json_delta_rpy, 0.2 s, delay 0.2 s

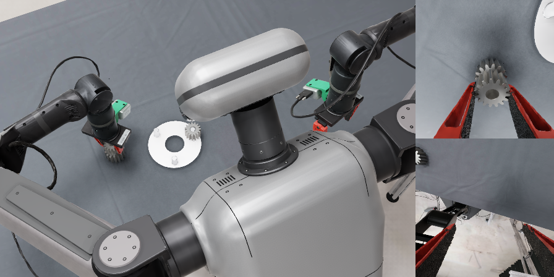R 169 -281 177, -13 3 -99, 28 -96 -7, 98. L 418 184 55, -1 0 -100, -77 -64 1, 41. Camera -226 235 1188, 43 -21 -88, -44 -90 0

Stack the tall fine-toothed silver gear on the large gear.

{"left": {"position": {"x": 0.7, "y": 0.0, "z": -1.5}, "grip": 0.63}}
